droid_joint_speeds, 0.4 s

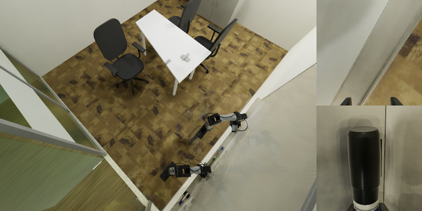R joints 47 100 52 -22 18 -47, 281 -85 17, 46 3 -89, 89 0 46, 15. L joints 54 80 68 -63 24 112, 221 500 163, 47 -4 -88, -78 -49 -39, 27. Camera -92 -374 1735, -27 29 -92, 72 69 0

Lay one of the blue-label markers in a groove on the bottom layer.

[0.06, -0.32, 0.16, -0.45, 0.05, 0.05, 0.90, 0.00, 0.00, 0.00, 0.00, 0.00, 0.00, 0.72]
